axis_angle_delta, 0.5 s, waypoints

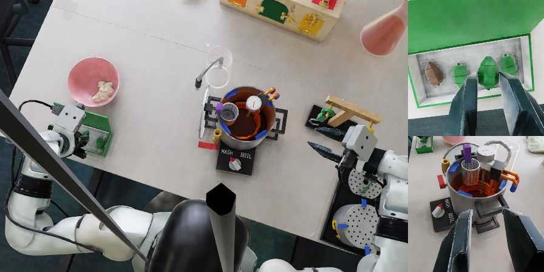R 306 -137 211, 13 90 -42, 99 -14 0, 26. L 132 369 56, 37 -3 -93, -5 -100 1, 18. Camera 87 24 936, 18 7 -98, 38 -92 0

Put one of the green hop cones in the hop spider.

right position: 0.0 -0.1 0.0; rotation: 0.97 0.13 -0.20 0.2; gripper: 2.6
left position: 5.5 -10.7 3.0; rotation: -0.43 -0.19 -0.88 24.1; gripper: 0.6
